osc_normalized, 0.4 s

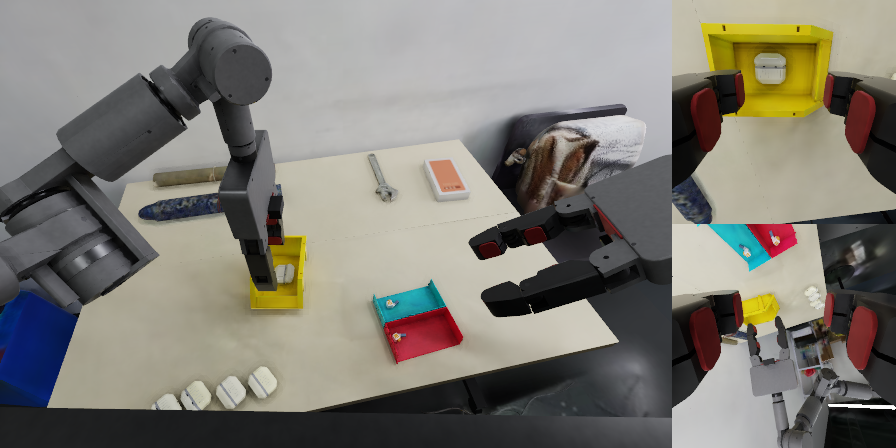R 438 -239 992, 1 79 -61, -97 16 20, 106. L 565 161 848, 0 1 -100, -100 5 0, 106. Base. Camera 138 0 1439, 67 2 -74, 2 -100 -1

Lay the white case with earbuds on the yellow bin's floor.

[0.000, 0.000, 0.000, 0.000, 0.000, 0.000, -1.00, -0.160, 0.069, 0.299, -0.001, -0.002, -0.007, -0.99, 0.000, 0.000, 0.000]
